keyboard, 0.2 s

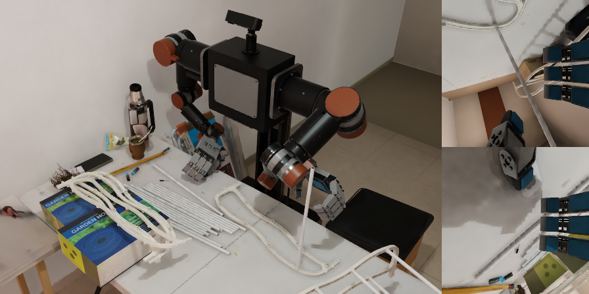R -97 1356 1745, -51 86 -6, 59 41 69, 33, tips -98 -66 135, -99 -111 135, -73 -127 132, -46 -142 128. L 301 1100 1270, -60 44 -67, 80 25 -54, 53, tips -101 60 139, -106 127 140, -79 142 138, -49 153 133. Camera 1380, 0 56 83, 100 0 0

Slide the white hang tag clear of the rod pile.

R> d14 s2 e1 z2
